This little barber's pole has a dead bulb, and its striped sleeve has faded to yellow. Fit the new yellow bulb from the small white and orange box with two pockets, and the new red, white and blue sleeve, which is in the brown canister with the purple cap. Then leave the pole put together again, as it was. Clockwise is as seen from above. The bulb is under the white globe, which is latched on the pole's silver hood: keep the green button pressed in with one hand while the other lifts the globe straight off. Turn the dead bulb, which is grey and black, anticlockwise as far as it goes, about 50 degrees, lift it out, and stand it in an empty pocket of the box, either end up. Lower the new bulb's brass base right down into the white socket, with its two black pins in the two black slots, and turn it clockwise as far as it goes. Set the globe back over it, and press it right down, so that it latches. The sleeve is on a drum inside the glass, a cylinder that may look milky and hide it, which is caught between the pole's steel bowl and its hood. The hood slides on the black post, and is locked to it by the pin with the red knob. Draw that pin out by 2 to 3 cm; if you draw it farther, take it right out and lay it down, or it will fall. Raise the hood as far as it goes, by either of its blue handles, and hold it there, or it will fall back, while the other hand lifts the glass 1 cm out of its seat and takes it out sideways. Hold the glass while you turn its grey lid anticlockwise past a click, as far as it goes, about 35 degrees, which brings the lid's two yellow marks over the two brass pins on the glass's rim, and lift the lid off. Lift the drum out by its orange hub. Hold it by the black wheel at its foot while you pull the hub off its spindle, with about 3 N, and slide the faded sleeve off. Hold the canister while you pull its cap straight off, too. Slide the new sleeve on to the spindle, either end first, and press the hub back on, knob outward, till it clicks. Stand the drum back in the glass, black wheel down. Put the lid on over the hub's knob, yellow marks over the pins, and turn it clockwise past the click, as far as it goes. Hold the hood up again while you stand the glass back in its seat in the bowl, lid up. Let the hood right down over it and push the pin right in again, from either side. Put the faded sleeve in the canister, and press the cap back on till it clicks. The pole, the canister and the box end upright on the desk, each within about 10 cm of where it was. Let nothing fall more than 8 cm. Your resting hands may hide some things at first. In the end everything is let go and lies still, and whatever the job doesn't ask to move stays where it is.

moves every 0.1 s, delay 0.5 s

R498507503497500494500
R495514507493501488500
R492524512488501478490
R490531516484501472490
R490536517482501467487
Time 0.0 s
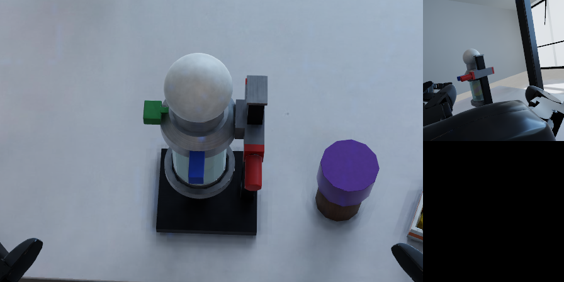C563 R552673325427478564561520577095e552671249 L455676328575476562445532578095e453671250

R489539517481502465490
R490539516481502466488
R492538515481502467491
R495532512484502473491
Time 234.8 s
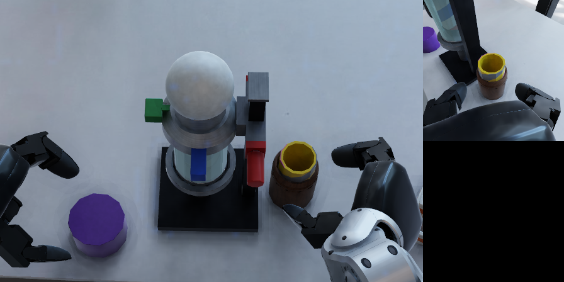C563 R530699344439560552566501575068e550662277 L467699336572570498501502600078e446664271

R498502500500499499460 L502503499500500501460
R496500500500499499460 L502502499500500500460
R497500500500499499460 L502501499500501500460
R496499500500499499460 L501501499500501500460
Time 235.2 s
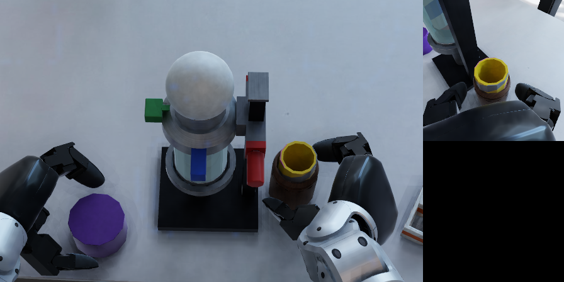C563 R526703347440560552566501575068e544661281 L472704336572570498501502600078e449665272

R497499500500499500460 L501501499500501500460
R498499500500499500460 L500501499499500501460
hold
hold
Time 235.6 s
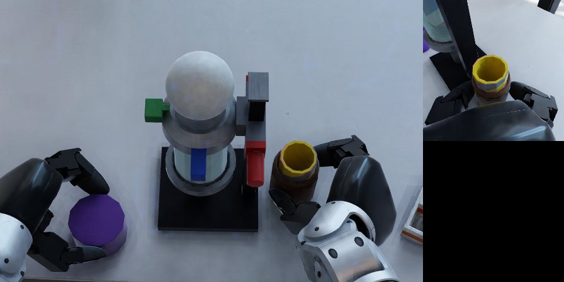C563 R526703347440561552566501575047e543661281 L472704336571570498500502600056e450665272

hold
hold
hold
hold
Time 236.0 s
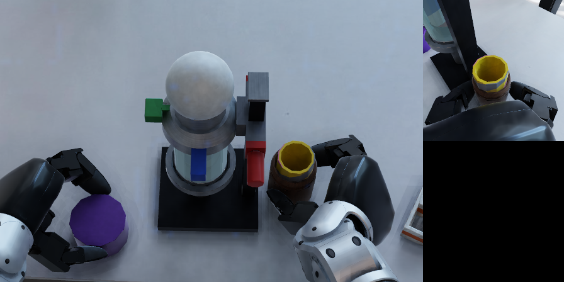C563 R526703347440561552566501575047e543661281 L473704336571570498501502600056e450665272

hold
R501487500 L500489499
R501475500 L500478499
R501472489500498501490 L506463496501501499490
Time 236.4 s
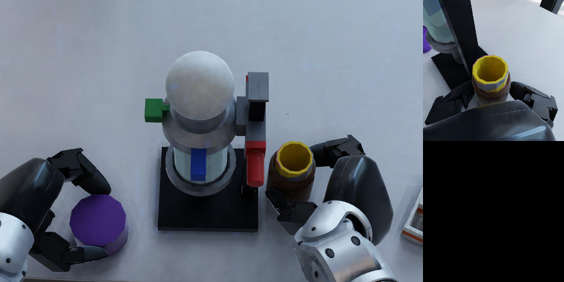C563 R526703347440561551565501576047e544661281 L473704336571570498501502600056e450665272

R502478477499496501490 L512454494503503499490
R499484467499493501490 L518448486503504499490
R493485466500490501490 L523445481503506500490
R484488467500489501490 L527444478502507500490
R478491470500489501490 L527445477502507500490
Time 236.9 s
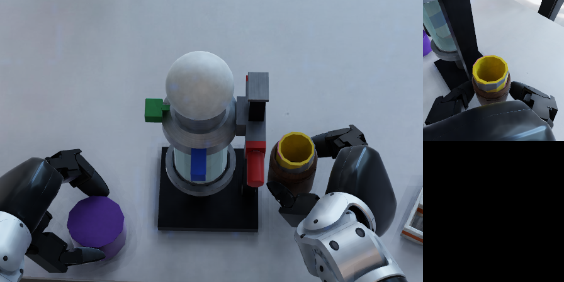C563 R526697347439561551564500577047e547661279 L473699334570571495502505600056e448666270

R474493471500489501490 L527446476502506499490
R476494471500489500490 L526447475502506500490
R475494470499489500490 L526449475501506500490
R475495470499489500490 L524452476500505500490
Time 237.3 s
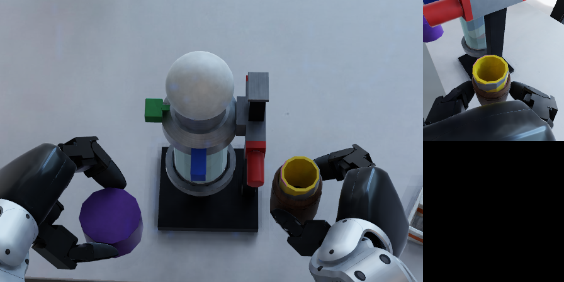C563 R524692335435562544556500583047e553664273 L480682328570571491509504599056e447665269

R475495470499489500490 L517473482499503499490
R474495469499488501490 L510493487499501499490e507498507
R472488474498488501490 L504503495e509510496
R470482479498489500490 L501499502
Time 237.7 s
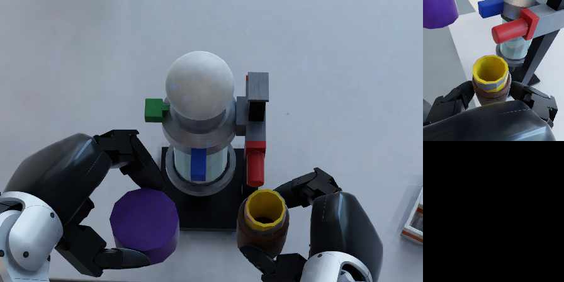C563 R515689326428561534543500590047e554665270 L490663319569571485519502598056e446661276

R474479487498491499490 L498498505
R479480492498492499490 L498498504
R491489496498496500490 L499498504
R497497497 L499498504e505505498
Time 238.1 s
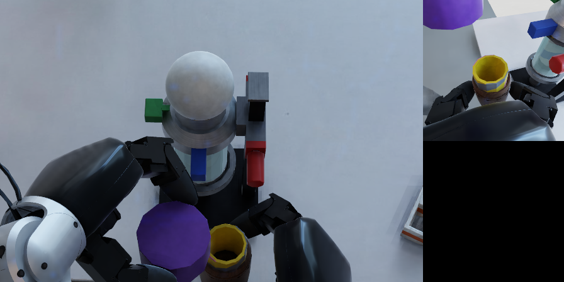C563 R506686317425561524529499596047e552666269 L495657312569570480524504597056e446656283

R500502498 L499498503e505505498
R501502499 L498498503
R501502499 L498499501
R501502499
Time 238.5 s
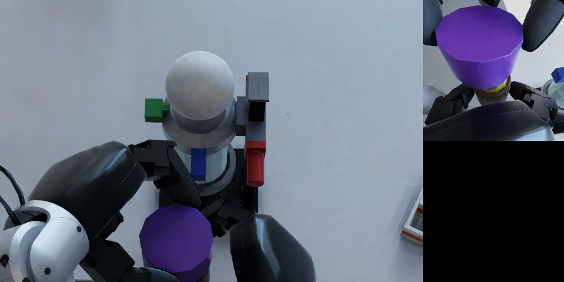C563 R497678314423561515519499598047e547666273 L495657313568571481524504597056e448657282

R501502499
R501502499
hold
hold
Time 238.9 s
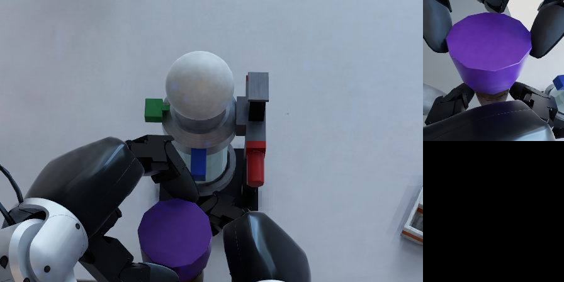C563 R497678314422561515518499598047e546666273 L494656314568571483522502597056e449658282

hold
hold
L499502504496500499490
L498504509492500498490
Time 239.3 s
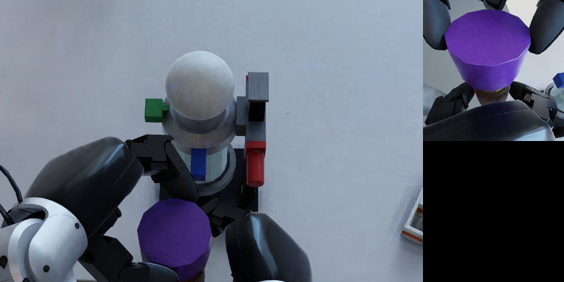C563 R497678314422561515519500598047e546666273 L494656314568571483522502597056e449658282

L499504507492500499490
L500502503496500499490
hold
hold
hold
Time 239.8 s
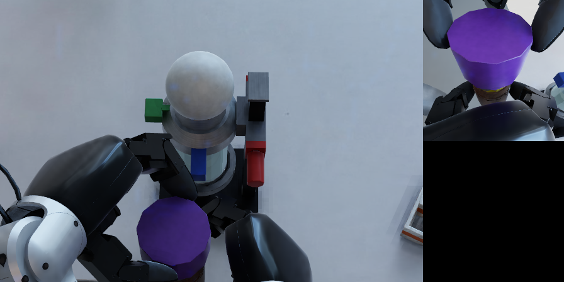C563 R497678314422561515519500598047e546666273 L494657315569570481522506597056e449658282

L500501500
L500502500
L500504500
L500507499
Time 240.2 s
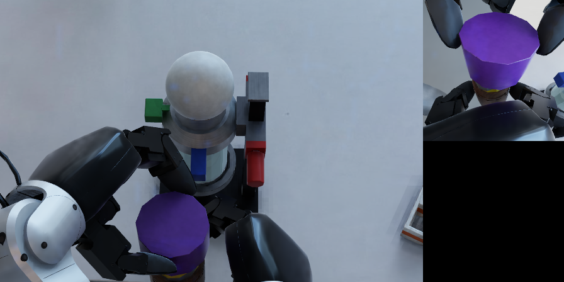C563 R497678314422561515519500598047e546666273 L494657316569569478522509597056e450659282

L500507499
L501507500
L501507500e508509493
L500507500e508509492
L498506501
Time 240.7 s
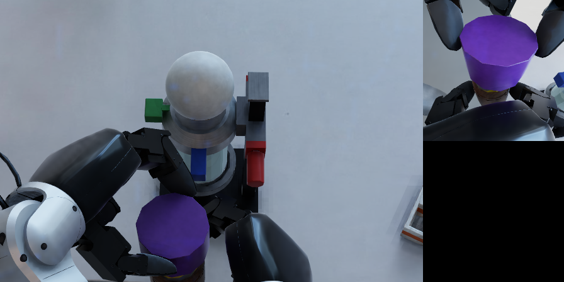C563 R497678314422561515519500598047e546666273 L494658316570568478522509597056e450660281

L498506500
L500506500
L501507500
L501509499
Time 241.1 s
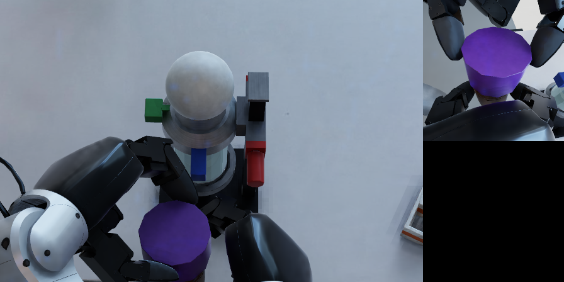C563 R497678314422561515519500598047e546666273 L494661315570568477522509597056e451662279

L500510499
R498497501 L499510499
R497496501 L500500500500500500490
R497495501 L500500500
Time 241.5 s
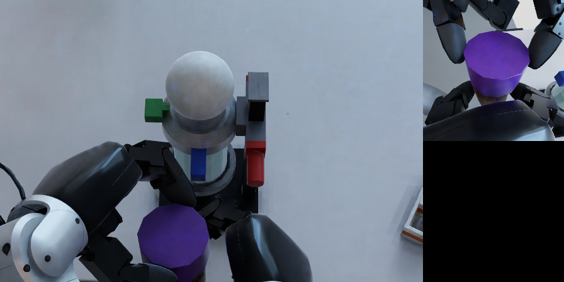C563 R497679314423562514519501598047e546666273 L494663315570568479522508597056e452664276

R497495501
R498497500 L500503499
R498497500 L500503499
R498498500 L500497499
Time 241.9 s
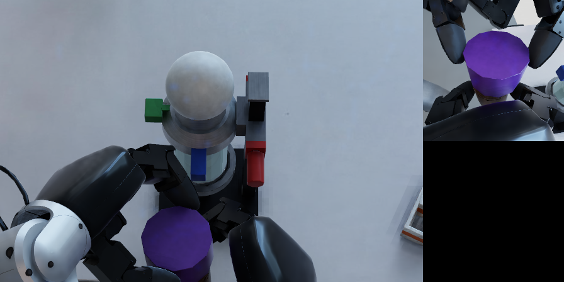C563 R498680313424563514519502598047e546666273 L495664315571568479523506597056e453665275

R498498500 L500490500
L500487500
R502503499 L501487499
R504506499498501497490 L501492499
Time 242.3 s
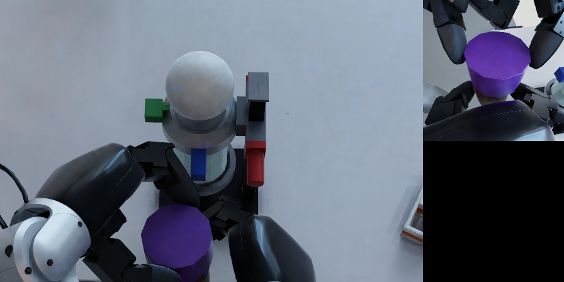C563 R498680314423562514519501598047e546666273 L495663316571567479522506597056e453664276

R504506499498501497490 L501496498
R503505500
R503504500
R502503500
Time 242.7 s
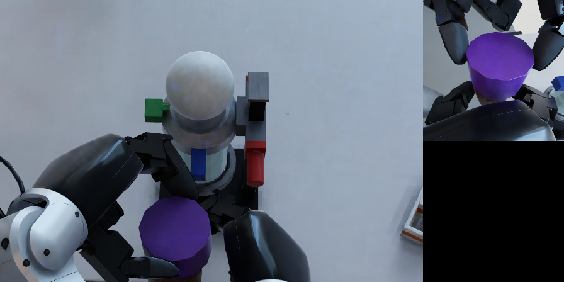C563 R496677314421559515518499598047e546666273 L494659316571568479522508597056e452662279

R502502500
R502502500
R500501500
hold
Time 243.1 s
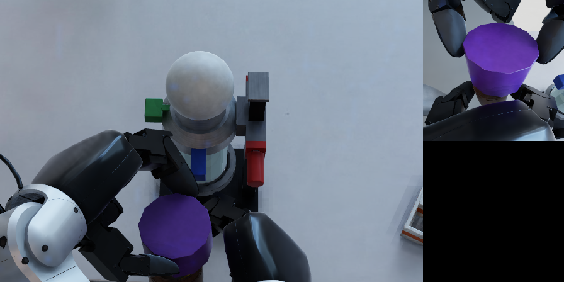C563 R497678314422561515519500598047e546666273 L494658316571567479522508597056e452661280

hold
hold
hold
L499500500
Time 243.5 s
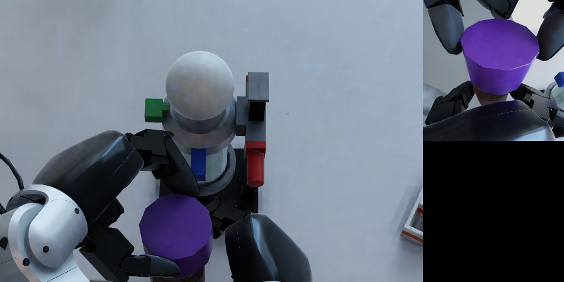C563 R497679313422561514519501598047e546666273 L494658316570568479522508597056e452661280

L498500499500500502490
L498500499499500503490
L498500499499500503490
L499504499
L499508499
L500508500
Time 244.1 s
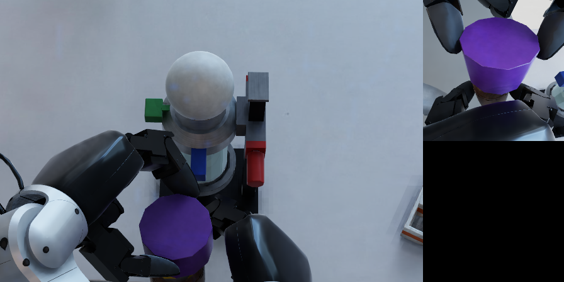C563 R497679313422561514519501598047e546666273 L494658316570568479522508597056e452661281

L501507500
L500507500
L500508500e506508491
L500508500e506508491
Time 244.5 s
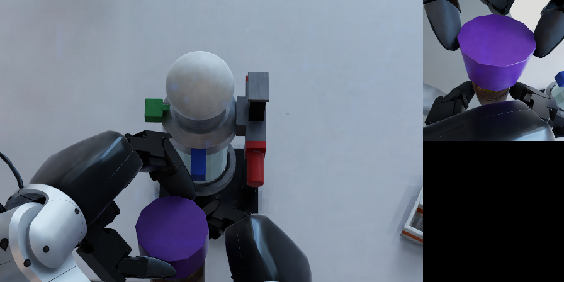C563 R497679314422561514519501598047e546666273 L494659315568570478522509597056e451660281

L499508501
L498508501
L500508500
L500510499
